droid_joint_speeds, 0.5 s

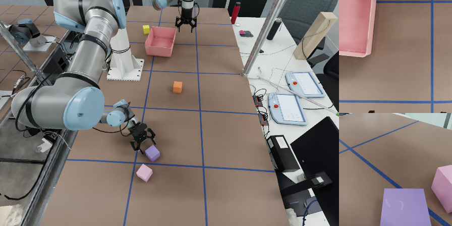R joints 2 -128 113 -68 59 145, 276 -727 41, 52 -52 -67, -71 -70 0, 87. L joints -43 -143 -106 -59 -119 -147, 469 93 298, 0 0 -100, 100 -1 0, 87. Camera 417 -1133 997, -3 57 -82, 100 5 0

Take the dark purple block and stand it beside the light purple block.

[-0.21, -0.35, 0.42, -0.20, -0.01, 0.25, 0.00, 0.00, 0.00, 0.00, 0.00, 0.00, 0.00, 0.00]
